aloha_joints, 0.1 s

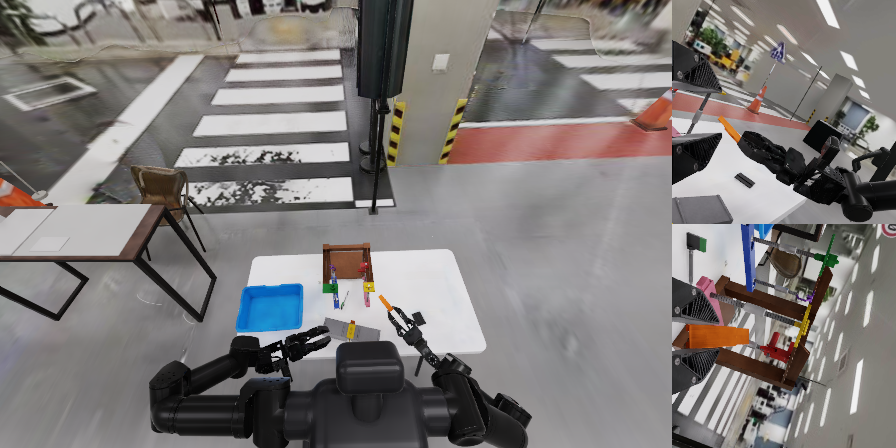R joints 11 -46 33 -88 -9 -40 -10, 414 -180 181, 84 54 4, 49 -80 33, 22. L joints -28 86 -73 -120 -21 -34 25, 282 107 293, 36 -93 -7, -49 -13 -86, 36. Camera -84 47 1376, 65 1 -76, -2 -100 -3
[-0.483, 1.499, -1.281, -2.086, -0.370, -0.600, 0.440, 0.35, 0.183, -0.809, 0.579, -1.540, -0.165, -0.698, -0.176, 0.21]

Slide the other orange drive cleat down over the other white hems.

[-0.536, 1.507, -1.244, -2.104, -0.258, -0.659, 0.255, 0.36, 0.188, -0.814, 0.584, -1.583, -0.089, -0.713, -0.174, 0.00]
